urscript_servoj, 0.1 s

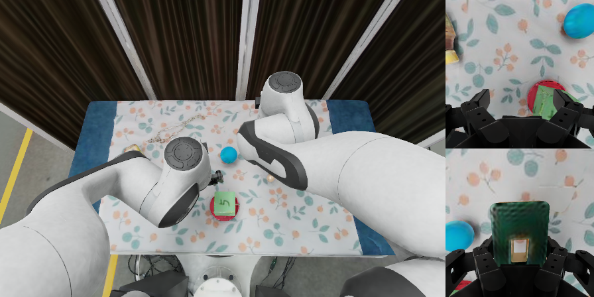R joints -1 25 17 -116 -12 139 -28, 582 -85 113, 1 -1 -100, 13 -99 1, 62. L joints -10 -5 -11 -154 5 151 -90, 397 107 136, 6 4 -100, 34 -94 -2, 85. Camera 231 -10 864, 38 8 -92, 15 -99 -3
servoj([-0.0111, 0.4331, 0.2993, -2.0160, -0.2142, 2.4272, -0.4948]) # right
rq_move(69) # right
servoj([-0.1822, -0.0950, -0.1861, -2.6849, 0.0903, 2.6316, -1.5748]) # left
rq_move(1) # left

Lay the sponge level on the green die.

servoj([-0.0322, 0.2986, 0.3395, -2.1749, -0.1506, 2.4454, -0.4980]) # right
rq_move(187) # right
servoj([-0.1124, -0.1457, -0.1537, -2.7459, 0.1722, 2.6739, -1.6556]) # left
rq_move(0) # left
